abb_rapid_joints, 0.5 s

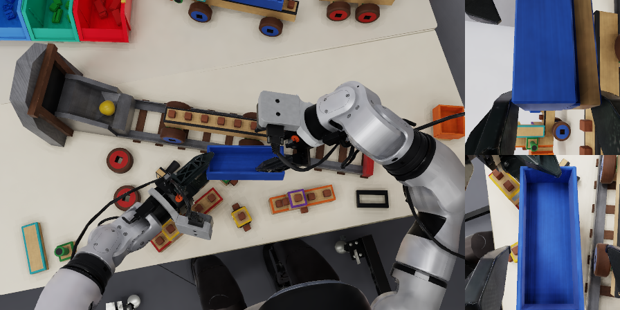R joints -93 -52 46 5 54 70 63, 286 -10 209, -3 69 -72, 96 -17 -21, 64. L joints 83 128 62 -13 1 -24 29, 288 76 156, 56 -82 -14, -21 2 -98, 42. Camera 138 62 822, 23 -4 -97, -17 -98 0
T_ROB_R: MoveAbsJ [-93.4,-51.9,46.1,5.3,53.5,70.4,62.6], vmax, fine, tool0;
T_ROB_R: g_MoveTo 63.7;
T_ROB_L: MoveAbsJ [82.9,127.6,61.5,-12.8,1.5,-24.1,28.9], vmax, fine, tool0;
T_ROB_L: g_MoveTo 41.8;

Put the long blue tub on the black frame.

T_ROB_R: MoveAbsJ [-92.3,-51.9,45.2,4.2,54.4,70.5,60.8], vmax, fine, tool0;
T_ROB_L: MoveAbsJ [83.2,127.4,61.6,-12.7,1.7,-23.5,29.7], vmax, fine, tool0;
T_ROB_L: g_MoveTo 0.0;
